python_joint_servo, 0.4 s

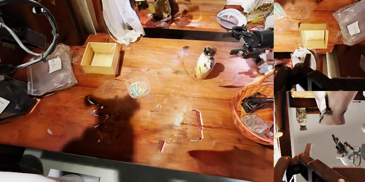R joints -10 57 -18 -74 77 55 -140, 603 -252 202, -24 97 -1, -97 -24 -1, 88. L joints 4 -64 7 -160 4 125 5, 345 340 393, 48 2 -88, -1 100 2, 89. Camera 69 -2 705, 48 12 -87, 15 -99 -5
right.servo_j([-0.176, 0.996, -0.319, -1.289, 1.338, 0.967, -2.443])
right.gripper.move(0.088)
left.servo_j([0.069, -1.115, 0.119, -2.798, 0.073, 2.183, 0.092])
left.gripper.move(0.089)

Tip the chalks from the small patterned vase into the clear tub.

right.servo_j([-0.091, 0.991, -0.300, -1.415, 1.336, 1.081, -2.531])
